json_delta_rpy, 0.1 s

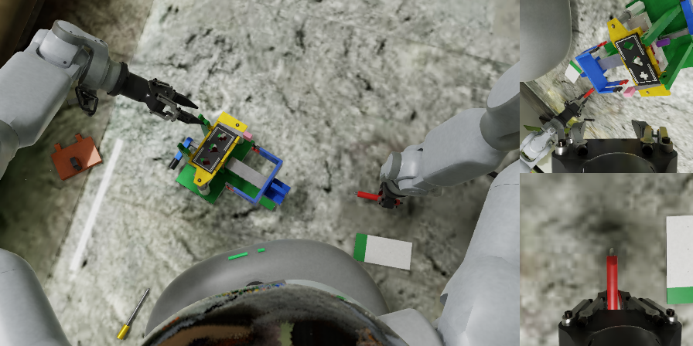R 279 -362 50, 0 0 -100, -91 40 0, 15. L 506 57 304, -32 -74 -59, 80 12 -59, 66. Camera 115 -5 1261, 24 -5 -97, -20 -98 0

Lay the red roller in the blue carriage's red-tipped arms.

{"right": {"position": {"x": -1.4, "y": -0.7, "z": -1.2}, "grip": 0.00}}
